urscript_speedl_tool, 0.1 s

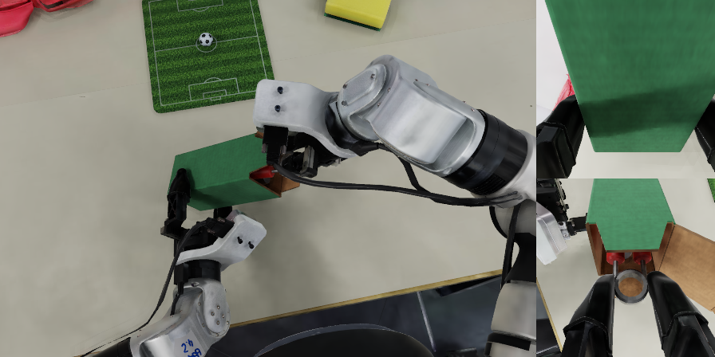R 24 512 216, -49 87 3, 12 4 99, 25. L -85 604 212, -5 17 98, 61 79 -11, 64. Camera 672, 0 94 35, 100 0 0

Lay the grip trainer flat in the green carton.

speedl(in_tool([0.012, 0.001, 0.014, 0.00, 0.00, 0.00]), a=5) # right
rq_move(255) # right
speedl(in_tool([0.000, 0.000, 0.000, 0.00, 0.00, 0.00]), a=5) # left
rq_move(184) # left
